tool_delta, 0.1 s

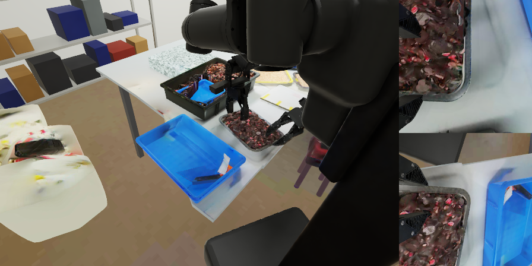R 288 614 647, -67 73 -13, -49 -31 82, 41. L 169 627 789, 7 99 -14, -50 15 85, 82. Camera 657, 0 67 74, 100 0 0

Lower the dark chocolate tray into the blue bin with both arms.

R515516478499499500498 L497488474501499500498
